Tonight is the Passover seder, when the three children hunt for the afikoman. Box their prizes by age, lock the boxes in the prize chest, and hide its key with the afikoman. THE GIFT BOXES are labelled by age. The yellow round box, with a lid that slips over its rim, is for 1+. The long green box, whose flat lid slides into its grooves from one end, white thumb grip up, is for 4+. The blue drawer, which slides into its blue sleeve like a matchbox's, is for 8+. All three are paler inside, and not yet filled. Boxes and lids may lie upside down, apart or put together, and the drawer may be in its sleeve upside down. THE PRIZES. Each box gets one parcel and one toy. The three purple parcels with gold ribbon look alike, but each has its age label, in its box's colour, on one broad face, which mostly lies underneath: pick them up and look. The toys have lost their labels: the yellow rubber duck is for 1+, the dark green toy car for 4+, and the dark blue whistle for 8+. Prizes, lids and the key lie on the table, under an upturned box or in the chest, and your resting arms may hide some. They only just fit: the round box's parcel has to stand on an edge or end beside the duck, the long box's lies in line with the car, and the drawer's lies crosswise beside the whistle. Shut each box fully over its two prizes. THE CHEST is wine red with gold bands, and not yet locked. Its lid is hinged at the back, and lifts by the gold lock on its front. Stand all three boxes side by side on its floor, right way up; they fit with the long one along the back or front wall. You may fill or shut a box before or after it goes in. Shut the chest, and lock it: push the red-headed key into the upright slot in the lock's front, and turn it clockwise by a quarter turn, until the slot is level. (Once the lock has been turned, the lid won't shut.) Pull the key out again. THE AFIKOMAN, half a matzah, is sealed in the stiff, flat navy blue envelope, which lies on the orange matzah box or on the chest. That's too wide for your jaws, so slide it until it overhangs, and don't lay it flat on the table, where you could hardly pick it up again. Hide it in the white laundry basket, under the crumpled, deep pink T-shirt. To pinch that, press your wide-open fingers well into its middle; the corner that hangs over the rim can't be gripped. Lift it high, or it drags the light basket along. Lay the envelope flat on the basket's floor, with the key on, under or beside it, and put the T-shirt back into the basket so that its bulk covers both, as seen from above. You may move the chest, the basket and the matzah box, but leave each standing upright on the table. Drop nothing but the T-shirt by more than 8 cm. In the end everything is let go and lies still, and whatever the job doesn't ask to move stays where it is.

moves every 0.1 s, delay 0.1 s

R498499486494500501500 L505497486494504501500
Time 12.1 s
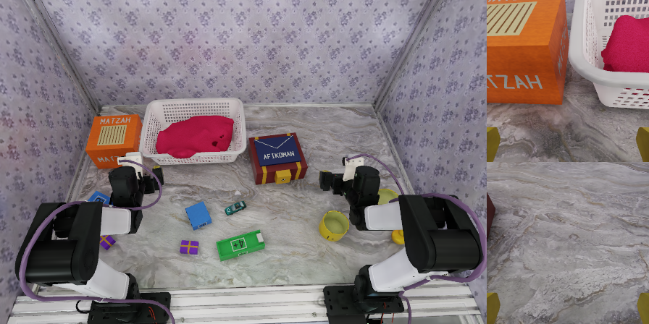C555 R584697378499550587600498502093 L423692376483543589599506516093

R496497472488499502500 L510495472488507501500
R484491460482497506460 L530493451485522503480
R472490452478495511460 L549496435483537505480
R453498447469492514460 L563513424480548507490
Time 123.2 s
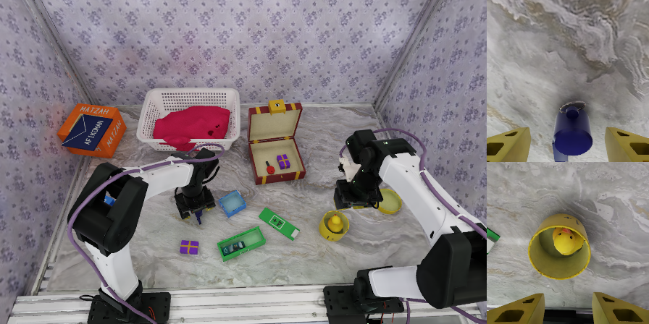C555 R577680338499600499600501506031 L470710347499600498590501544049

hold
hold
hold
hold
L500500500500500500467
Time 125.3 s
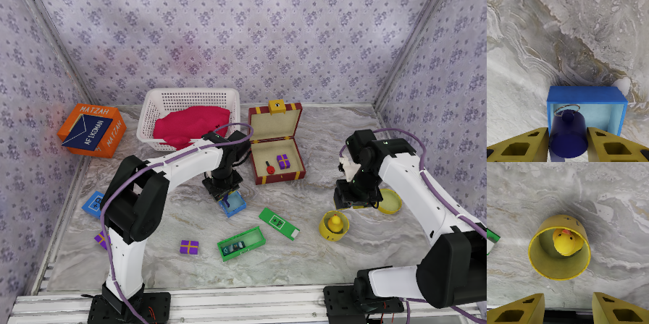C555 R577680338499600499600501506031 L491700357502600503582497557024

L502502496498495501490
L503498497499496500490
L503497497499496500490
L503497497499497500504
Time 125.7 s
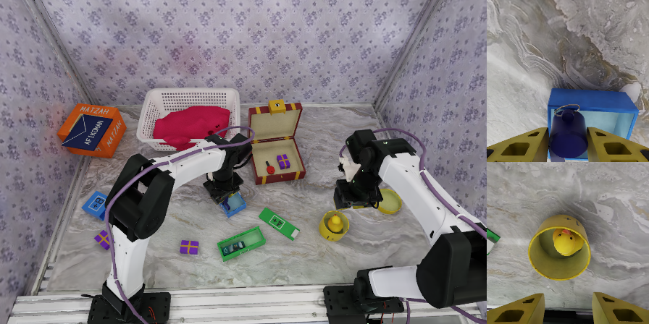C555 R577680338499600499600501506031 L491703356500600500580500560024

L503497497499497500500
L503497497499498500490
L502497498
L501497498499499500504
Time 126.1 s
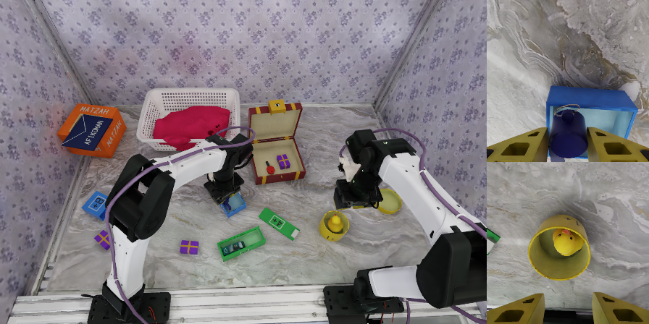C555 R577680338499600499600501506031 L491703356500600500579500562024

L500498498
L499500498499500500490
hold
hold
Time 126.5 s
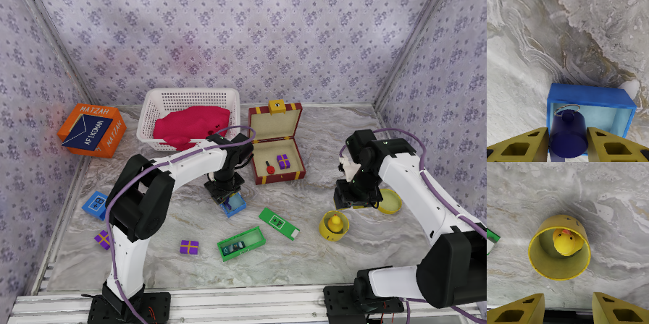C555 R577680338499600499600501506031 L491702356499600500578501563024

L501500499499500500504
hold
L502500499499501499490
L502501499
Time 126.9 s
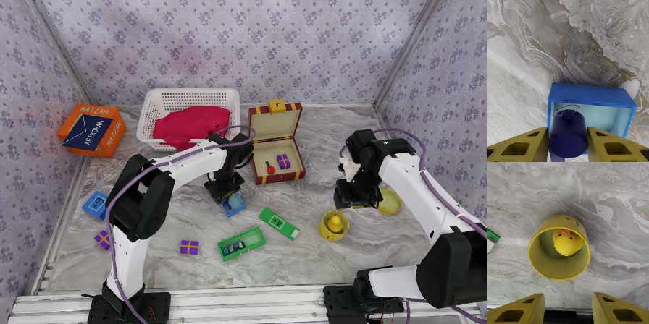C555 R577680338499600499600501506031 L491702355499600499578501563024

L501501499
L501501499499500499504
L501501499
L501501499499500499490
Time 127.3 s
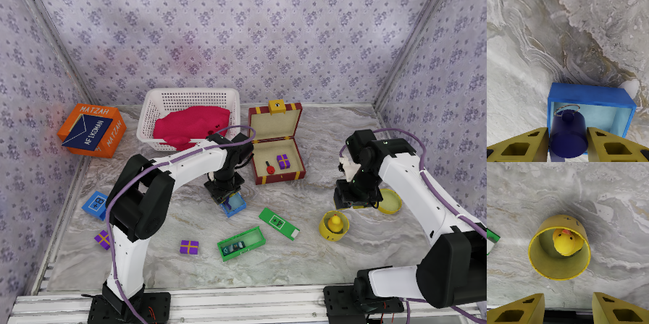C555 R577680338499600499600501506031 L491702356499600499578501563024

L502501499
L502501498
L502501499500501500504
hold
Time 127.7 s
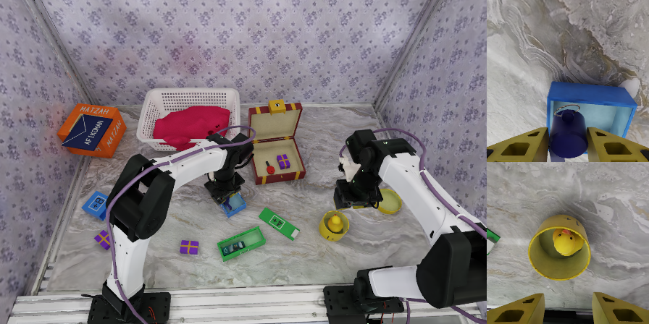C555 R577680338499600499600501506031 L492702355500600499578501563024

L501500499500501500490
hold
hold
L501504501501500499490
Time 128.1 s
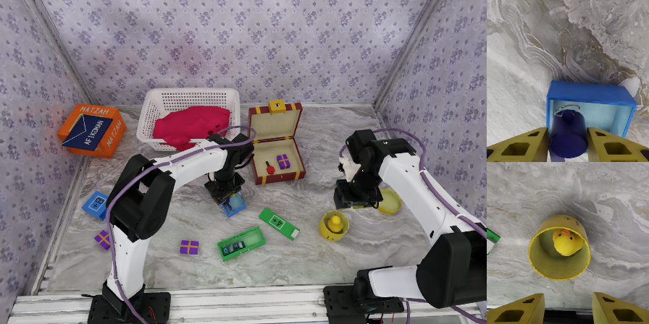C555 R577680338499600499600501506031 L492702355500600499578501562024

L502508502
L501511501501500499504
L500514501
L500512500500500500490
L501509501
L500506502
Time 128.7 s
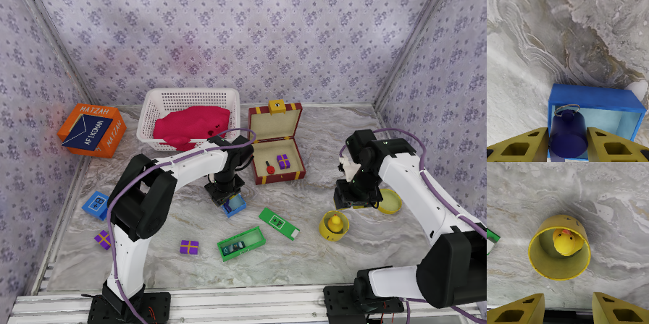C555 R577680338499600499600501506031 L492704355499600498578502562024

L500503502
L499503501
L497503500
L497503500
L498501501
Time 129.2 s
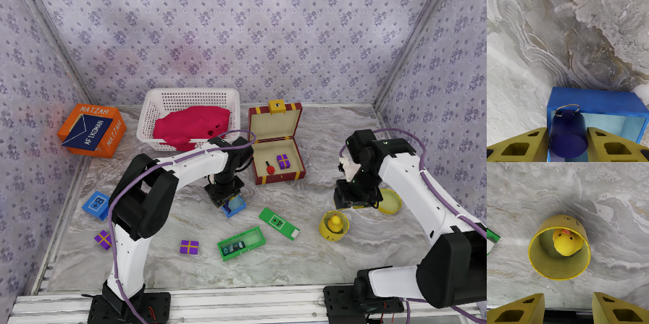C555 R577680338499600499600501506031 L491706354498600497578504562024

L500499503503500497490
L500499503503500497490
L500498503503500498504
L500498503
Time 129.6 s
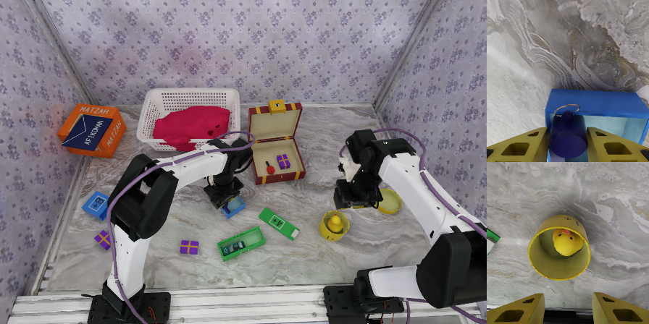C555 R577680338499600499600501506031 L491706354499600497578503562024

L500498503501500499490
L500498502
L501498502
L501498502
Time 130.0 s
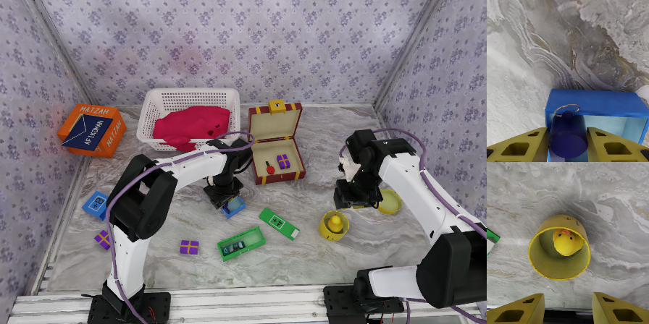C555 R577680338499600499600501506031 L491706354499600498578502562024

L501499502
L501498502
L501499502
L501499501
L501499501
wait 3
L501499501501500499514
L501499501501500499509
L500499500500500500506
L497499497
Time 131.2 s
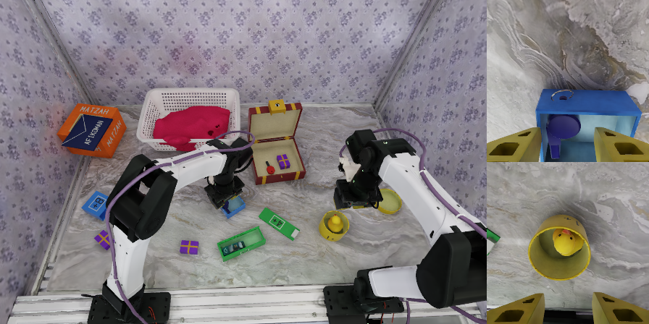C555 R577680338499600499600501506031 L492706355501600500578499562033

L497499497
L497499497
L497499497
L494489494497500502500
L491479490496500504500
L492463491496500503500
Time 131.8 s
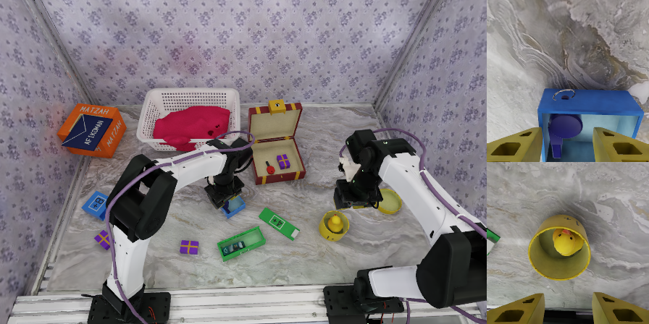C555 R577680338499600499600501506031 L491706354500600498578501562033

L496448496
L500448502501500499500
L501455503502500499500
L498473499
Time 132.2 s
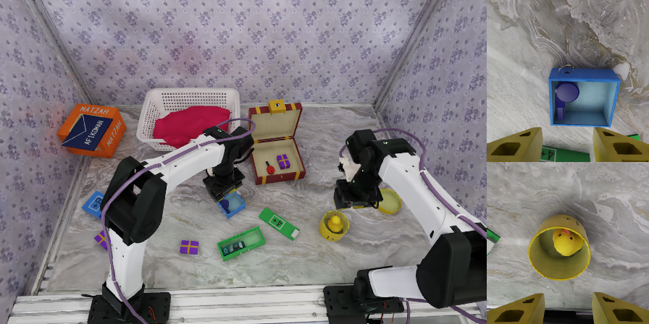C555 R577680338499600499600501506031 L492693354501600499579500562033

L497487498
L496494497
L497495499
L498494500
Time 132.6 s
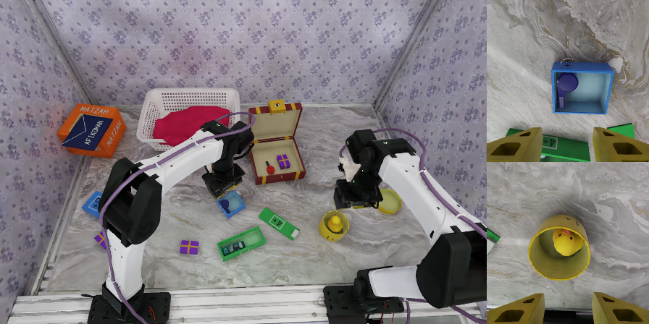C555 R577680338499600499600501506031 L492689354501600499579500562033

L499495500
L499495501
L499497501
L499498501
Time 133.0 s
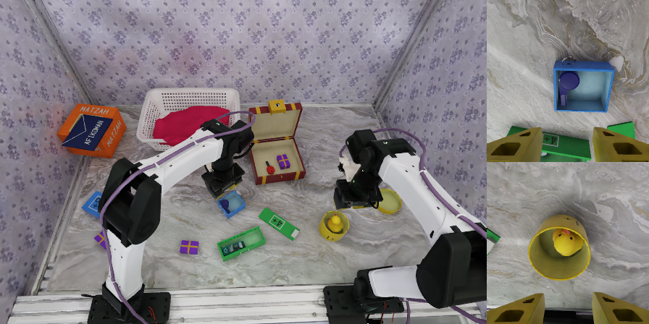C555 R577680338499600499600501506031 L491688354500600499579501562033

hold
hold
hold
hold
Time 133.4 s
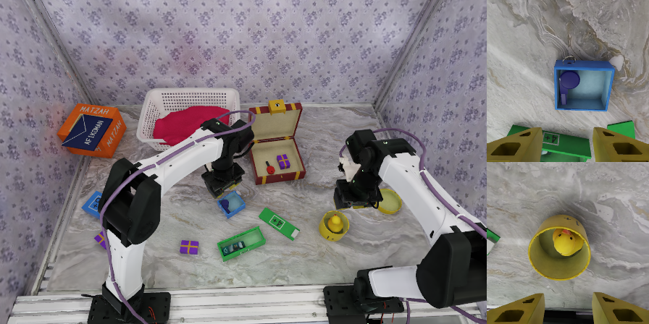C555 R577680338499600499600501506031 L491688354500600498579501562033

L502514504503501499511
L505527507505503497511
L504542504504503498506
L504549503504504499500
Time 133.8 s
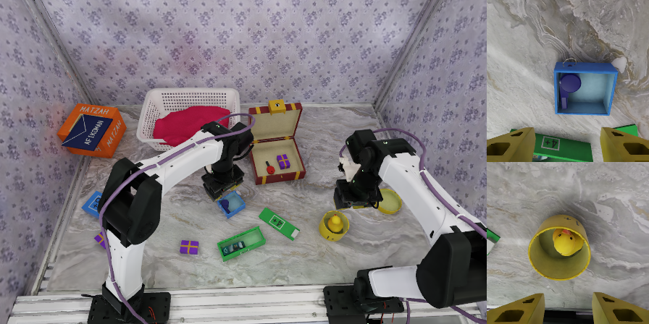C555 R577680338499600499600501506031 L491692353500600498579501561043

L505543504504503498500
L505538504503502499500
L505533504
L504532503
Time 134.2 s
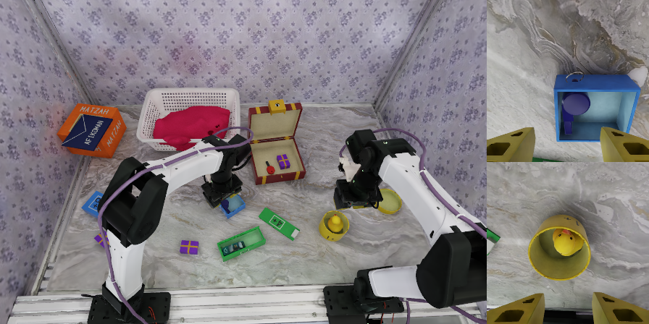C555 R577680338499600499600501506031 L491700353501600500580499560043

L502533500500501502500
L500534497498501503500
L499531497498501503500
L499527497498501503500
